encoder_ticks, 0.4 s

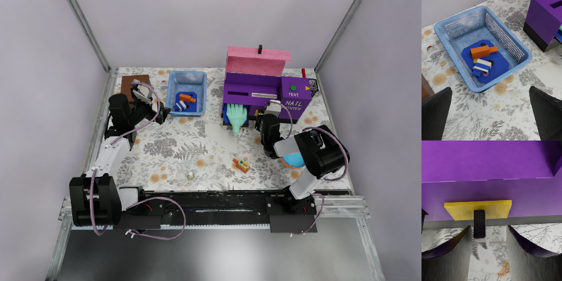R joints 22 97 26 50 28 9, 390 -232 69, 95 -14 -30, -14 -99 2, 38. L joints 2 66 38 14 35 8, 360 224 211, 81 -55 -21, -56 -83 0, 92. Camera -193 41 940, 47 -2 -88, -1 -100 2
2293,3147,2348,2615,2369,2151,38,2066,2795,2477,2204,2445,2143,92

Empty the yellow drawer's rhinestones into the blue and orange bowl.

2287,3169,2357,2669,2313,2137,38,2066,2795,2477,2204,2445,2143,92
